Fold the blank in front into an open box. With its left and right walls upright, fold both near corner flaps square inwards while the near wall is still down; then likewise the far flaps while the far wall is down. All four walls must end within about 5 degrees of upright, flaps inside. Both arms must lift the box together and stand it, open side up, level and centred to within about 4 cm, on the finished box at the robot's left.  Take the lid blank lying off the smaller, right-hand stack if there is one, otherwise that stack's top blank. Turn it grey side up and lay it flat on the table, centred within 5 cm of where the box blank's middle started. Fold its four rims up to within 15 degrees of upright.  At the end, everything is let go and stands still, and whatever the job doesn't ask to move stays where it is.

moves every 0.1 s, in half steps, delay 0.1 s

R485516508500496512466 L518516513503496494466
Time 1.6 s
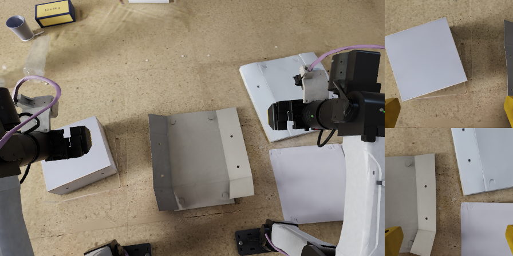C566 R561629318492587548599503511094 L426629303493589546599502512095

R472532514501494524466 L537532523506492489466
R451564521500490544481 L575564539509488477482
R438580528502488559500 L600576548514484470500
R434592527501488563500 L620586549515486466500
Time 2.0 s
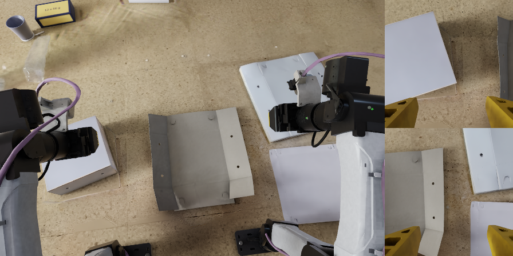C566 R556641318477588541597519513061 L436642307500590543599494512061

R436590527502488561500 L626586552513488463500
R438588526502488561500 L628588550511492461500
R440592524499488563500 L631588548510492459500
R447598533502488557500 L626586556513496461500
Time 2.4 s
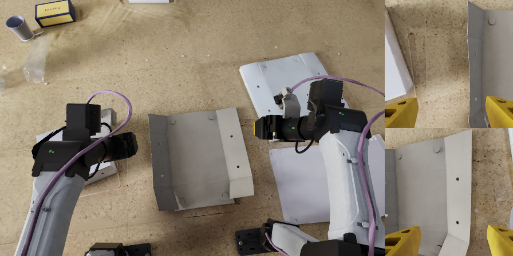C566 R549660319452581534587547513061 L457660311514590542597479513061

R456600540505490549500 L620584565517498464500
R471586518500494532500 L574584531503500478500
R485574494492498517500 L535580493491502493500
R491536489495500509500 L510544487492502499500
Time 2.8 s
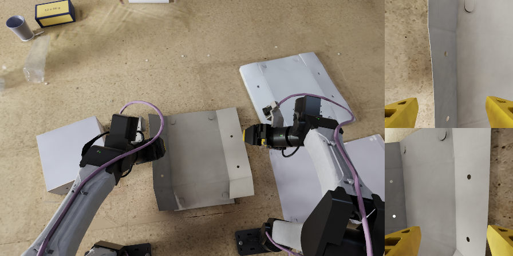C566 R545676320438574527578561510061 L470676313523589540595470511061

R493512495499500506500 L503518492
R494498501 L504502503
R494496501
R494496497499500506500
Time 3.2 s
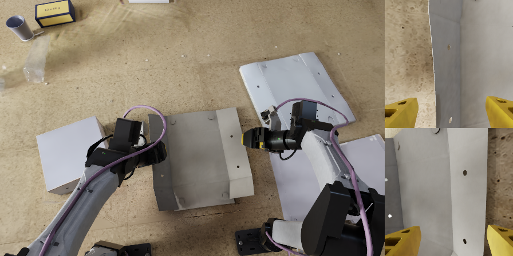C566 R544680319438574527578562510061 L470680312523590538595470512061

R492498497499500506500
R492498497499500506500
R494498497
R496498497
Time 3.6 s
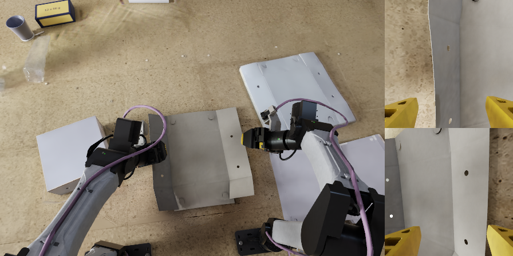C566 R544680319437573527577563509061 L470680312523589538595470512061

hold
hold
hold
hold
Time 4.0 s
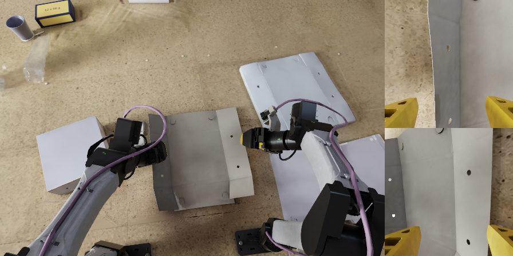C566 R543679319436572527576564509061 L470680312524590538595470512061

R503516508504500499500 L501508504502500498500
R505532519510500497500 L503516510506500497500
R507560525513500496500 L504532515508500497500
R508580531515500496500 L503542519510500497500
R498574518506502497500 L508544517506498499500
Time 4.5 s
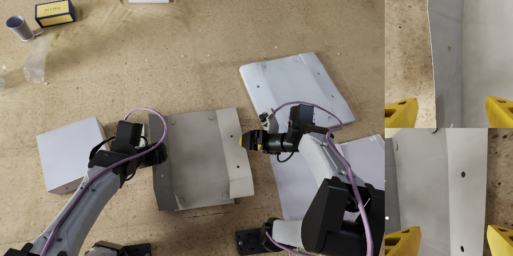C566 R544687319436572528576564511061 L471685313524589539594469512061

R489558507500504500500 L512540512504496499500
R473526502498506498500 L525522508500494500500
R458508500494508497500 L532510502497492504500
R457492490492506485500 L528498502497494510500
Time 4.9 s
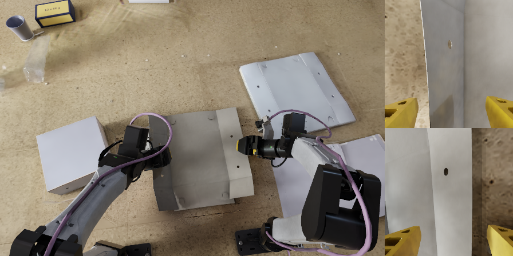C566 R540695318436572527575565507061 L475691312525590536594469512061

R472476486492506473500 L516488504498496516500
R496472497502512440500 L501482510498494530500
R511478506506520412500 L491484509498492542500
R522484515514518399500 L487490506498492544500
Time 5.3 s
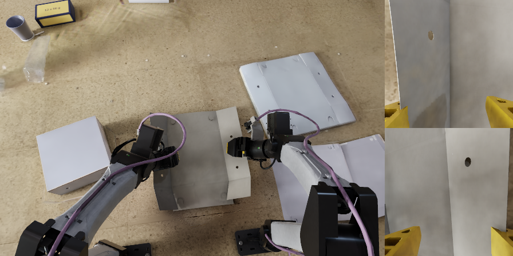C566 R533692314450583525587550507061 L480690312517592535597478512061

R535484523521518396500 L483494504498492542500
R513486522518508426500 L489494507498496530500
R482484516514494458500 L501492510499500518500
R483484518511496479500 L501492510501500510500
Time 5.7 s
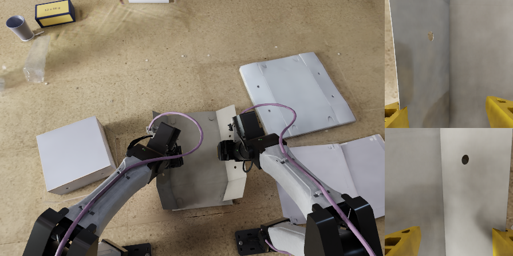C566 R531692314480594529598517511061 L481691312505594533599491512061

R494488517508500487500 L497490508501498508500
R506490517508504489500 L493490507503498506500
R505488519507502491500 L491490507503498506500
R505488519507502491500 L491490507503498506500
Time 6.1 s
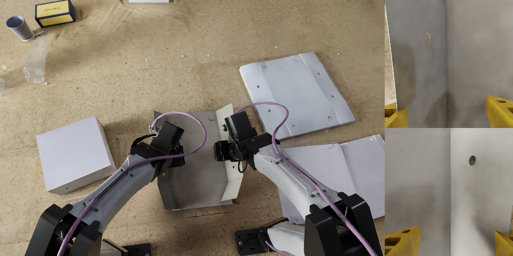C566 R529692314483594530598513514061 L482691312504594533599492511061

R503488519507502491500 L491490507503498506500
R504490517507502493500 L493490507
R503494510505500495500 L495494505
R503498505 L496498501
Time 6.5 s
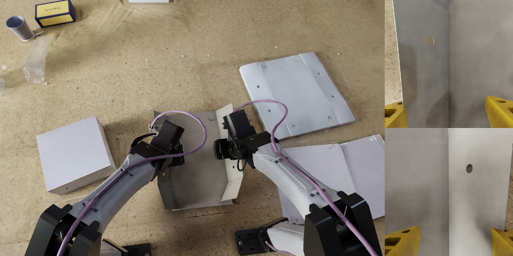C566 R529691316486594532599510513061 L481690314501594534599494512061

hold
hold
hold
hold
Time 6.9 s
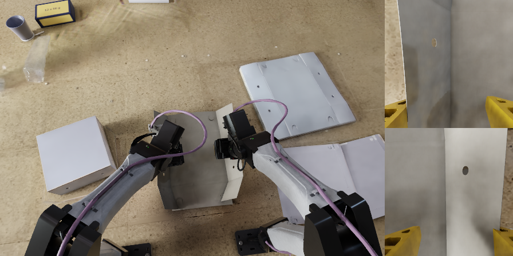C566 R530691316487594533599509513061 L481690313500594534599495512061

R498500500500500500460 L500500500498500500460
R498500500500502500460 L500500500500502500460
R498500498500504500460 L498500500500502502460
R496500497500506498479 L498500502500504502478
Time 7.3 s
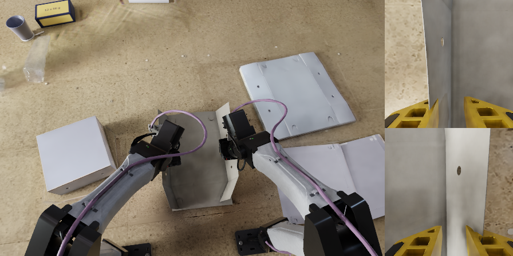C566 R529691316488594533599508513008 L480690313500594534599496512009

R497500495501506496492 L496500501499504504492
R505506493497508492500 L494502501499504504500
R505504493499506494500 L496500501
R503504494499504496500 L497500504
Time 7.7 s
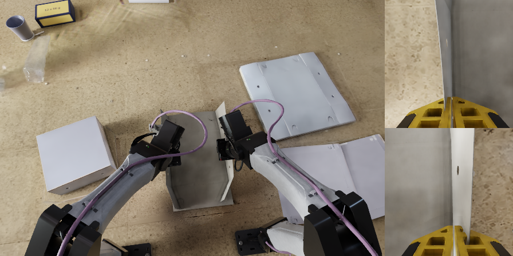C566 R528690316488593534599508513001 L481690313500594534599496510001

R505502495
R505502497
R505502497
R505502497
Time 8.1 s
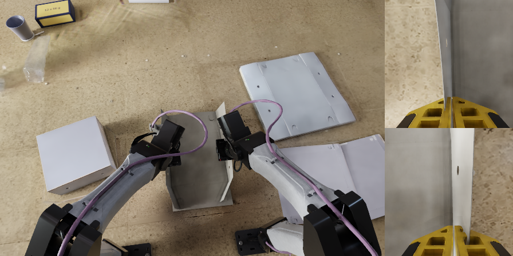C566 R527690316489594534599507512001 L481690314500594534600497509001

R505502497
R505502497
R505502497
R505502497
R505502497
R505502497
R505502497
R505502497
R505502497
R505502497
R505502497
R505502497
R505502497
R505502497
R505502497
R503502496
R503502496
R503502496
hold
R502500498500500500514 L498500500500498500514
R502500498500500500510 L498500500500498500510
R500500500500500500507 L500500500500500500506
R491498505 L505502497
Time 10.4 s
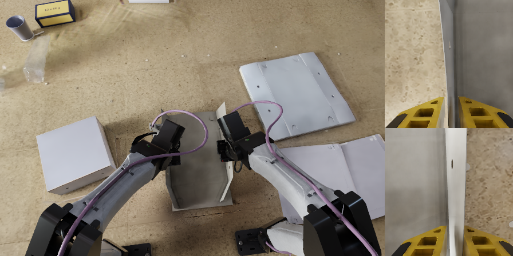C566 R529691314492594532599505510012 L480690314498594535600498509011

R489496507503496505500 L505502497
R491496509503496505500 L505502497
R491496509503498505500 L505502497
R491496507503498505500 L505502497
R491498505 L505502497
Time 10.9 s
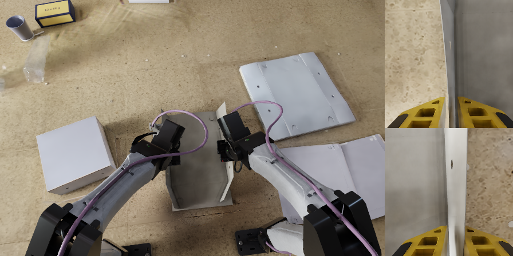C566 R529691315492594533599505510011 L480690314498594535600498509010

R494492503 L505496497
R496488501 L502488498
R498462502 L502462500498500500500
R500436502500498500500 L502436502
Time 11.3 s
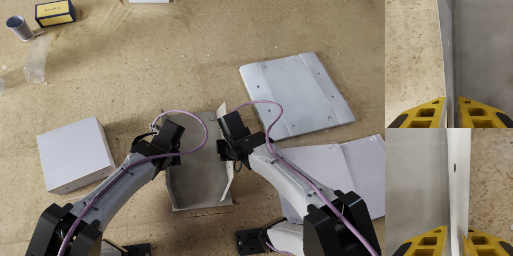C566 R528691315491594533599506510011 L480690313499594533600498509010

R499426465486490514500 L508428471490506484500
R500432425470480528500 L510438431480514469500
R506454370456466558500 L513452377471526435500
R505468333448452584500 L522462345468536409500
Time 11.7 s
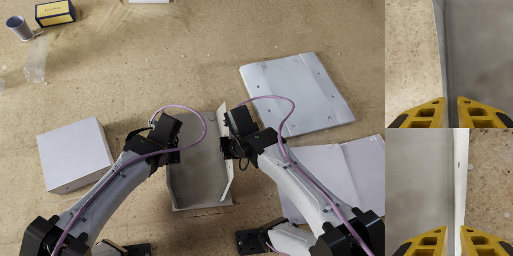C566 R529679310478594527597518514011 L482679309513595529599485505010

R514488324450454584500 L510486328467534406500
R516504325453456576500 L509498332470532413500
R508534368466472558500 L515524379481518433500
R503558407478488541500 L521544420493504449500
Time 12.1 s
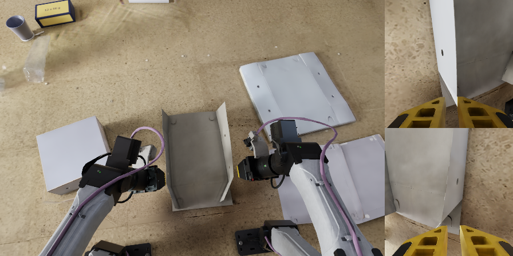C566 R538681288446584504583553515011 L478681284551585512586449503010

R477556432481506534500 L539546453495488461500
R461546448480520529500 L548536476496474467500
R438516479479548523500 L561510514499448478500
R425496504475574517500 L569494540498428484500
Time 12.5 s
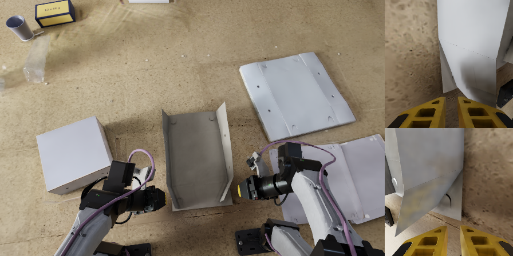C566 R536690279437578499578563505011 L482690276560579510579439512010

R416480535484588516500 L570480562504416488500
R421476558488600516500 L562476577508410489500
R433484561492586513500 L550484574507424491500
R443490561501572506500 L540490564507438493500
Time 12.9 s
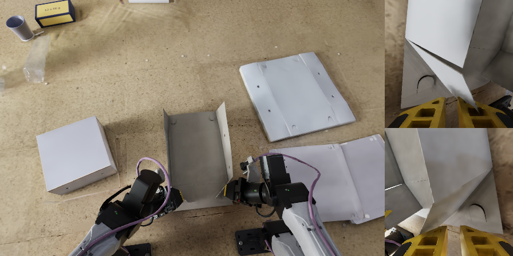C566 R523689281436575519572566479011 L494689280556578529570437534010

R455494550504544503500 L531498551505464497500
R464496541506520501500 L530492543505484497500
R480502529502508498500 L525484538507494495500
R488506514498500498500 L519480535507496495500
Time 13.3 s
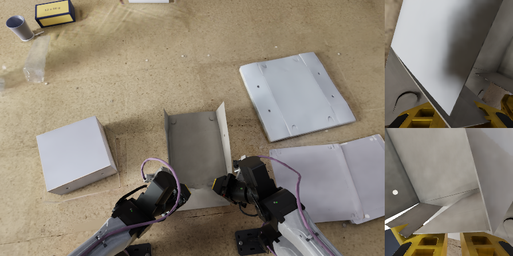C566 R516690284440575526569566470011 L497693284551580532567440543010

R492498511 L513480526507496495500
R494492511 L509482519507498495500
R494488511 L510482516507498495500
R494488511 L508482515507498495500
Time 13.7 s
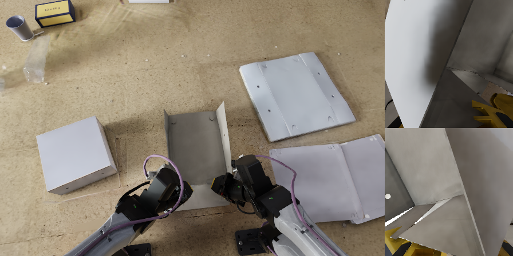C566 R516692284441577524570564469011 L498692285551580532567440543010

R495488509 L508482515507498495500
R495488509 L508482515507498495500
R495488509 L508484513507498495500
R495490509 L507488511505498497500
R495492505 L503492506
R497496504 L499496504
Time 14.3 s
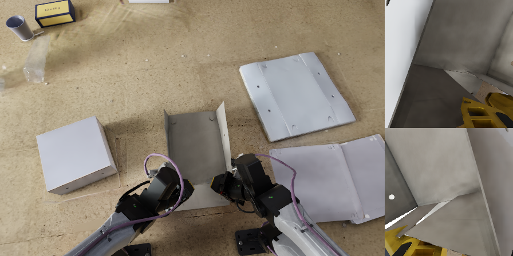C566 R516690286440576525570565470011 L499690287552578534566437542010

hold
hold
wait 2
R511496481495500495500 L490496484495498503500
R519492464489500492500 L480492471491496507500
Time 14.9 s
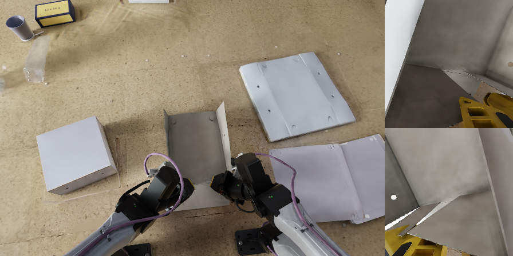C566 R516690286440576525570565470011 L499690287552578535565437542010

R528464447489480492500 L470470451490516513500
R533446436493460491500 L464454436490538517500
R526434489510444497500 L471438478505560509500
R517434541525436506500 L477436517516576498500
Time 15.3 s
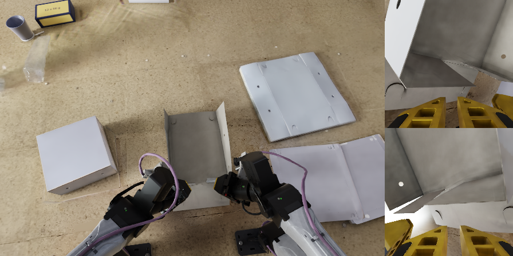C566 R519679284439576522574565481011 L495680285553578533570438536010

R521464596520446505500 L468464570516568498500
R523490626514458502500 L464486598515560496500
R527502625504464503500 L455504605504552499500
R528502615498468502500 L450510598498546500500
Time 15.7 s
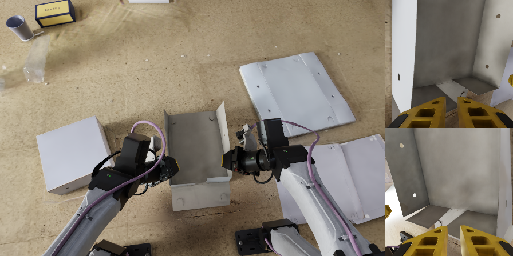C566 R523676302436576515576565496011 L488675302557577529575437520010

R527498609494466503500 L451506594496546497500
R528500603489466505500 L451506590495544495500
R527502595485468506500 L452510586491542495500
R526504588481470507500 L454512582487542494500
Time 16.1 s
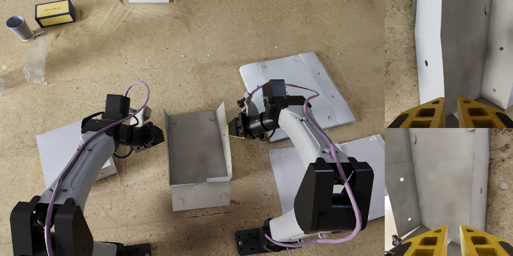C566 R530676331436576507577563509011 L475676328558579520579439508010

R514524589487482506500 L470532587493530493500
R503548591491492507500 L481550592497516492500
R488568571491498507500 L502570573497508492500
R479578562489502507500 L513578566495506491500
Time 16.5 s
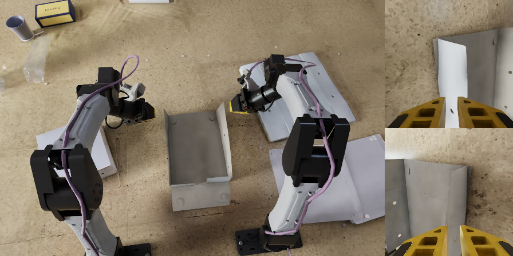C566 R533682351436577505576563516011 L469682347559579517580440501010

R458560528485498506500 L539562538491510491500
R437536503481494505500 L562542519487514492500
R419512460479468503500 L580520477483538494500
R415502432476446501500 L597510445477562495500
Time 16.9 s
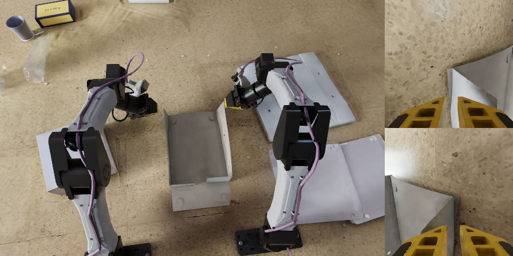C566 R526689358436577501575563520011 L473688355559579515580440498010

R427506417476436499500 L595512428478574497500
R440514411477434495500 L584518419476574499500
R455520415481446493500 L571522423480562499500
R464518426485456494500 L561520436486548500500
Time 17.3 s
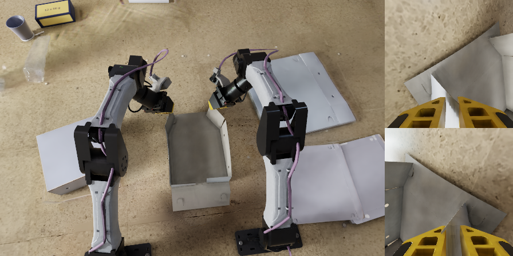C566 R514688352439577482566562543011 L487688352559580495576442472010

R472516440488474496500 L550520448492530499500
R478516455492488497500 L541520465496516497500
R489516450486496496500 L530520460490510497500
R498506443482498496500 L521508450488508498500
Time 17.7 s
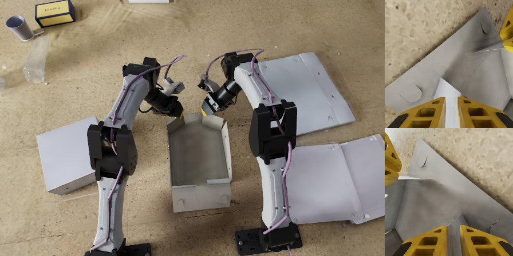C566 R510692346442578475561562549011 L493691347558581488573442464010

R500488456486500496500 L516494458490506499500
R500476468490502499500 L515482468494506497500
R500478472492502499500 L513478478497504495500
R500482470490502499500 L513478478497504495500
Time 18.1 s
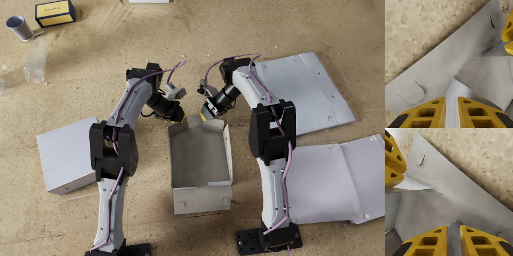C566 R509692345443578474561562549011 L494693345557581486573442465010

R500486470488502496500 L513480478495504495500
R500486470488502496500 L512482475495504495500
R500486474488502498500 L511484477494504497500
R501490478490500499500 L509488481494504497500
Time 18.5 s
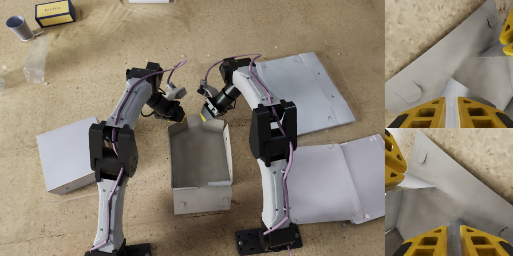C566 R509691343443577472562562547011 L494691344557581485573442465010

R500494486492500499500 L508492487497502495500
R501498492 L505496493
L503498496
hold
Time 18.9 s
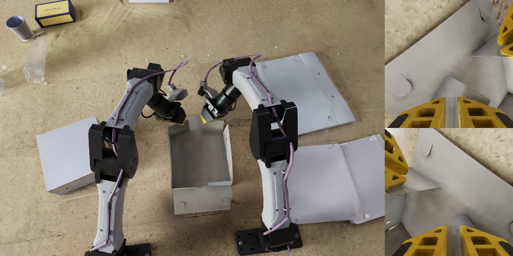C566 R510690341444577470563564545011 L495690342558580483572440465010

hold
R497502504
R497502504
R497502504
R497502504
R497502504
R497502504
R497502504
R497502504
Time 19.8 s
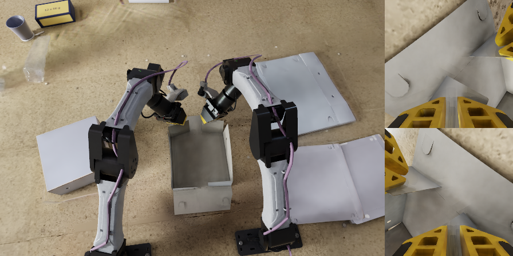C566 R510690341444577469563564545011 L496690342559579483572440465010

R499502504
R499502504
hold
hold
hold
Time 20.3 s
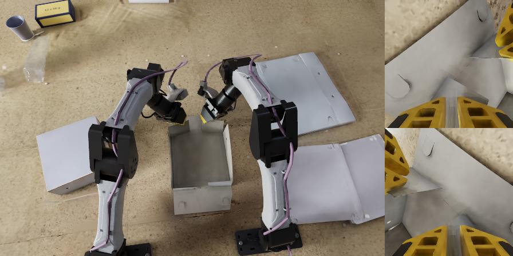C566 R509690341444577470562563546011 L496690342559579483572440465010

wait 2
R502502498500500500500 L502500498
R505504497502500500500 L505502497
R509504491504502501500 L509502493502502500500
R512504486 L513500492
R515496478 L516500486
R515482482502502500500 L514498484500502502500
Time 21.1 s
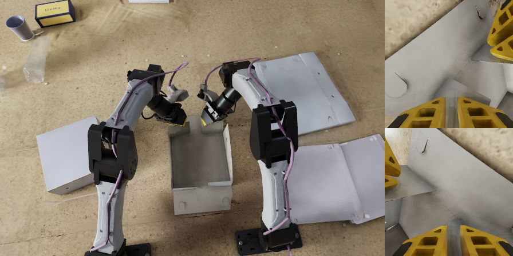C566 R510693339444577469563564545011 L497690340559579483571440464010

R512476488 L510500487
R509478493 L505500497
R509484493
R509486493 L500504500
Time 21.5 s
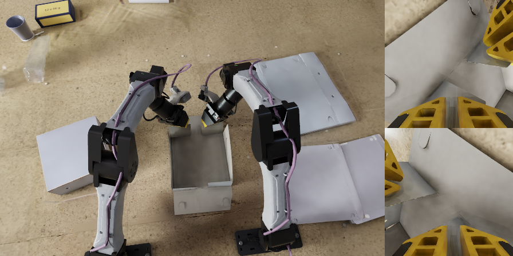C566 R510692338444577470563564545011 L498690339558579483571440463010

R509486493 L500504500
R508486497 L500504500
R506490499
R504496499 L500504500
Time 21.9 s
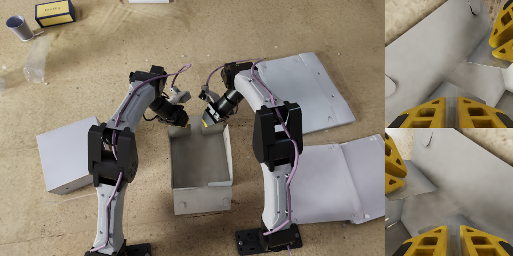C566 R511690338443577471563563546011 L498690339558579483571440463010

R503500496
R501502496
R501502496
hold
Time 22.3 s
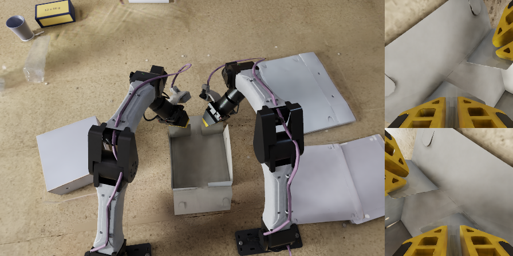C566 R511690338443577471563563546011 L498690339558579483571440464010

hold
hold
hold
hold
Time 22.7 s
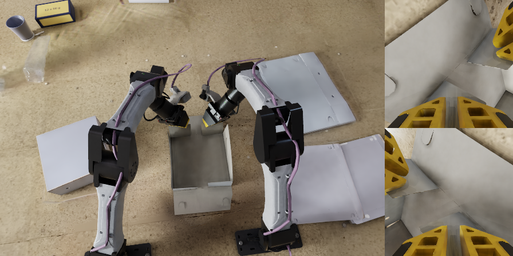C566 R511690337443577471563563545011 L498690339558580483572440464010

R509486511504510503535 L490488513505492497536
R519472523507518507535 L480472526511484495536
R542444544529544494519 L456442538529456510519
R562420563551568481500 L435412549547432525500
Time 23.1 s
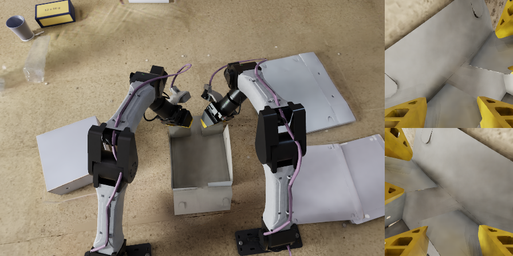C566 R514688338441577476566563542045 L497690339558581487574442466045

R576414533566584459500 L416394521562412549500
R585416512575592440500 L413390502574402565500
R586450465570594429500 L420428454575398573500
R580478434565596424500 L437460418570400576500
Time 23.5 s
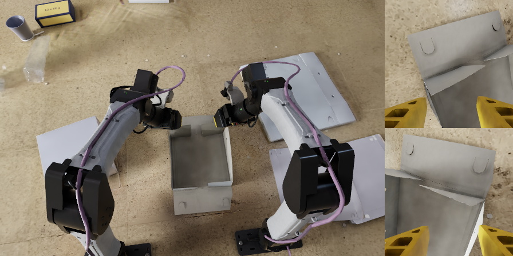C566 R526675330462590519591533527045 L484674332529591530596474488045

R561514428551576436500 L454506409554420562500
R548530432541560451500 L463528416539438550500
R508544485535530481500 L497552463528472518500
R471554520531504506500 L529564498521498495500
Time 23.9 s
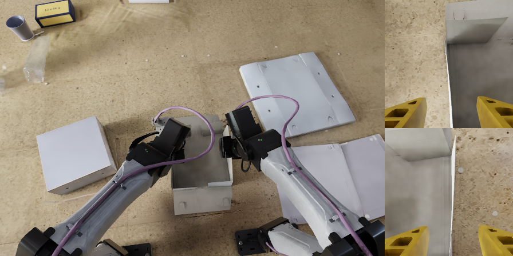C566 R531680312491593537599505511045 L484678314497588548600500506045

R478556527519500507500 L518566504509504493500
R494554513508502501500 L499562496502500500500
R496532514506504499500 L492544497
R496516518506504499500 L494530499
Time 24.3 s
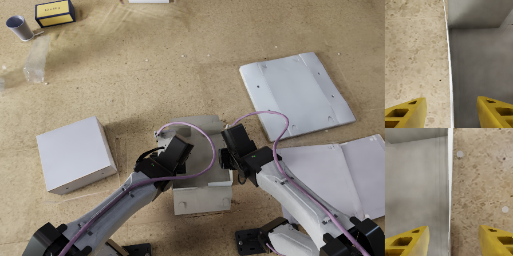C566 R531691308493592538599503510045 L483688310496587549600500507045

R490502525510504499500 L499516508
R490500527510502499500 L501510510
R490500525510502499500 L499512508
R493500523508504499500 L497512506
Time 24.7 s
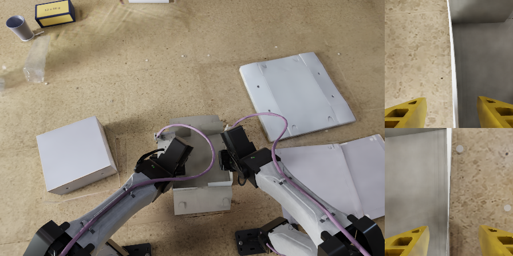C566 R531692309493592538599504511045 L483689310497587549600500507045

R495498522508504499500 L497512504
R498496518506504499500 L495508503
R498494512506504501500 L496504501
R499494508 L496500501
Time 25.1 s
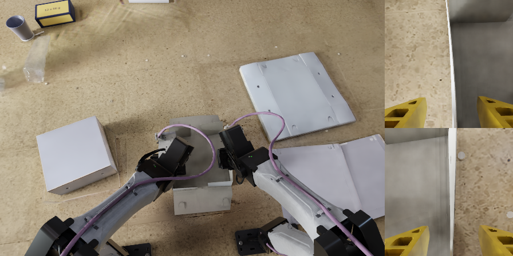C566 R530692311493591541599503510045 L484690311496587549600501507045

R499494506
R500496502
hold
hold
